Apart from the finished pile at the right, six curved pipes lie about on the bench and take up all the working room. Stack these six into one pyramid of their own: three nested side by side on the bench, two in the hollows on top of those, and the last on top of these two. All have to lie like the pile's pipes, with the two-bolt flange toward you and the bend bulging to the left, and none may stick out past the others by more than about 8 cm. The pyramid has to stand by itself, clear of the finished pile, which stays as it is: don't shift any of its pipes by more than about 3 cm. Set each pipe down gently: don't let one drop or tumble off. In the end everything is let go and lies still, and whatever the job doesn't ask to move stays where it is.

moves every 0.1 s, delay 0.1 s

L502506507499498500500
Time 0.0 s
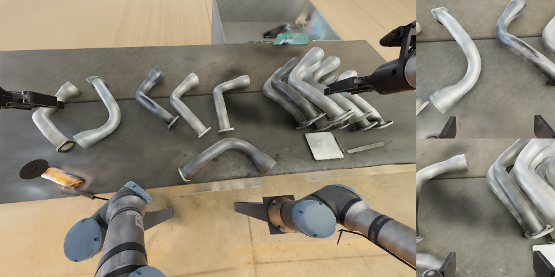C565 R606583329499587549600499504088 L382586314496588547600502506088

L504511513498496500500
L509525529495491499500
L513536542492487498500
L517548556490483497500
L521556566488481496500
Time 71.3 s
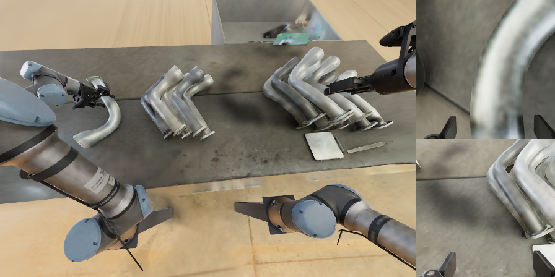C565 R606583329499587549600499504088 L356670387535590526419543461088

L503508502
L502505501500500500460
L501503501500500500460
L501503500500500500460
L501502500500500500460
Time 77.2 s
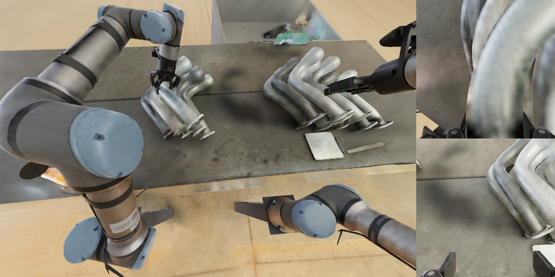C565 R606583329499587549600499504088 L446633370469589467582543539058

L499498500
L500499501
hold
hold
hold
hold
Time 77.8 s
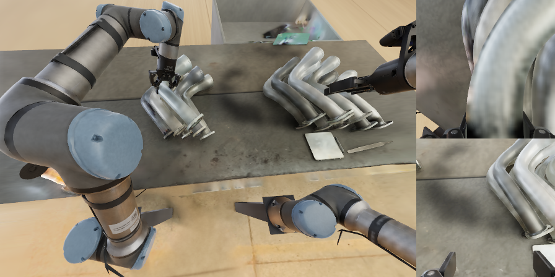C565 R606583329499587549600499504088 L446632370469589468582542539058

hold
hold
L500502500
hold
hold
hold
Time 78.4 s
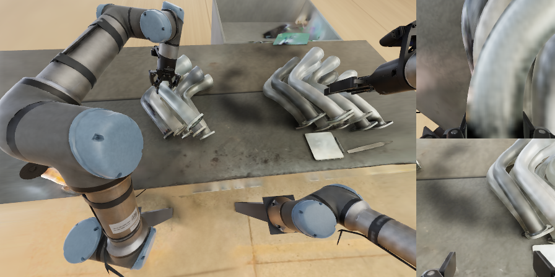C565 R606583329499587549600499504088 L446632370469589468582542539058

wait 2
L500508500502500498490
L501517500503500495490
L502528501506500491490
L502535501508500487490
L502538501509500485490
L502539501509500485490
L501532500508500487490
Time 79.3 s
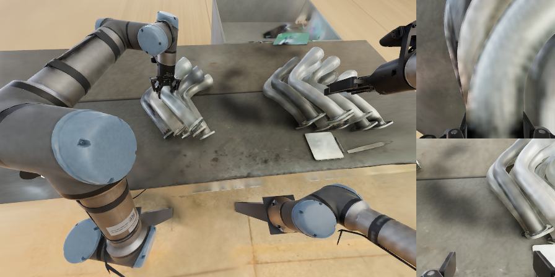C565 R606583329499587549600499504088 L447641371478594472585532541058

L501526500506500490490
L501517500504500493490
L500510500502500496490
L500505500501500498514
L500502500501500499510
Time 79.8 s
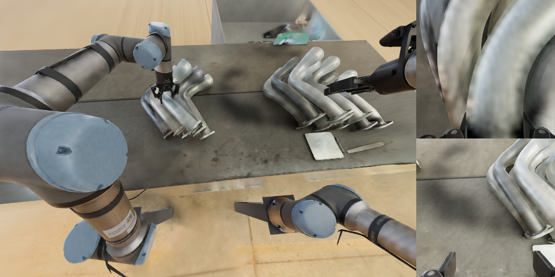C565 R606583329499587549600499504088 L447648371487597478588521543058

L500501500501500500510
L500500500500500500510
L500500500500500500510
hold
hold
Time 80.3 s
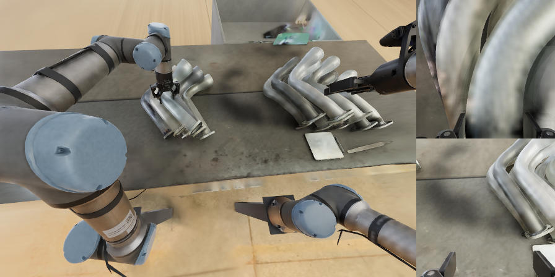C565 R606583329499587549600499504088 L447649371488597478588521543068

hold
L501489502
L503479505
L504459506
L504443507
L499433487500500500507
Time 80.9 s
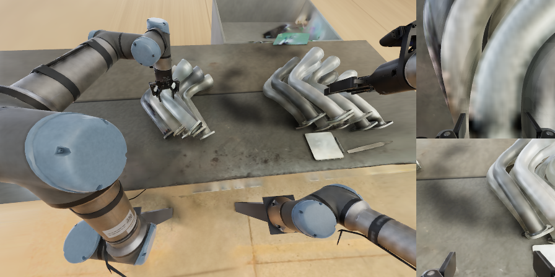C565 R606583329499587549600499504088 L447644372488597478588521543068

L493428468500500500507
L485432444500500500516
L479438426500500500516
L478452427500500500515
L480463433500500500513
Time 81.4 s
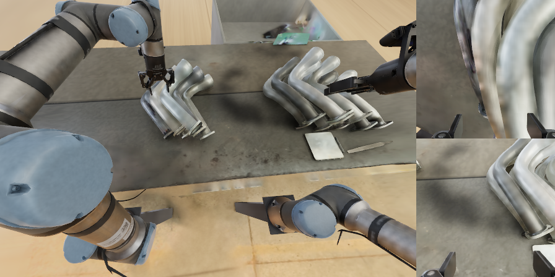C565 R606583329499587549600499504088 L445624361488597478588521543078

L486476452500500500507
L491486470
L495493483
L497497492
L499499496
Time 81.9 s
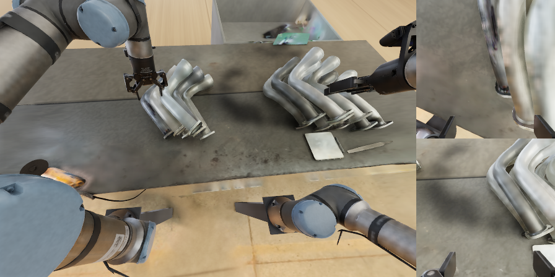C565 R606583329499587549600499504088 L440616347488597478588521543088

hold
hold
hold
hold
hold
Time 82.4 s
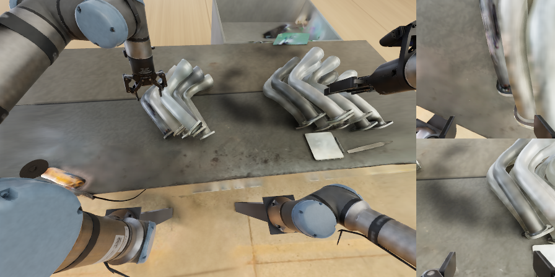C565 R606583329499587549600499504088 L440616346488597478588521543088

hold
hold
hold
hold
hold
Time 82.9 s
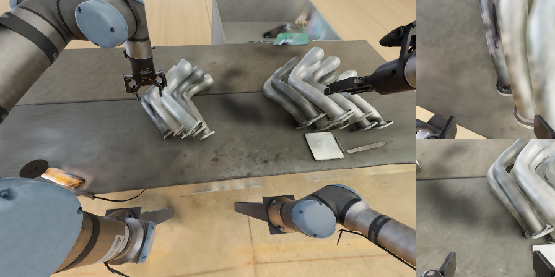C565 R606583329499587549600499504088 L440616346488597478588521543088

hold
hold
hold
hold
hold
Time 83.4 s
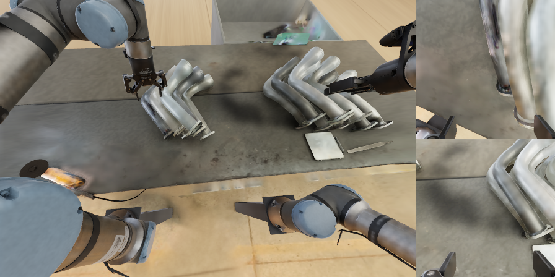C565 R606583329499587549600499504088 L440616347488597478588521543088

done
